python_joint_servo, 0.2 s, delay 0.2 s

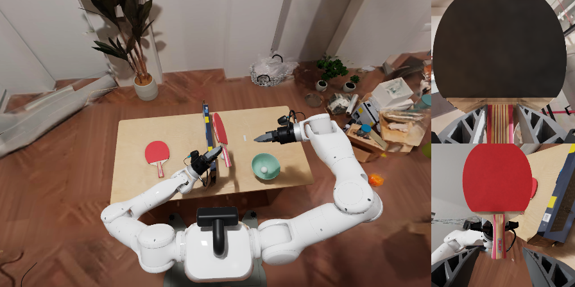R joints 71 -44 -88 -89 125 51 68, 401 -192 447, 9 88 -47, 38 -46 -80, 47. L joints 51 -41 -20 -110 -135 -5 -38, 417 -37 373, 46 -75 49, -39 33 86, 27. Camera -89 20 1301, 50 -3 -87, -4 -100 1
right.servo_j([1.246, -0.764, -1.539, -1.561, 2.187, 0.882, 1.190])
right.gripper.move(0.047)
left.servo_j([0.896, -0.711, -0.347, -1.920, -2.363, -0.087, -0.660])
left.gripper.move(0.027)

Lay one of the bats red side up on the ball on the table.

right.servo_j([1.253, -0.802, -1.580, -1.562, 2.197, 0.859, 1.215])
right.gripper.move(0.046)
left.servo_j([0.943, -0.842, -0.350, -1.899, -2.342, -0.158, -0.677])
left.gripper.move(0.000)
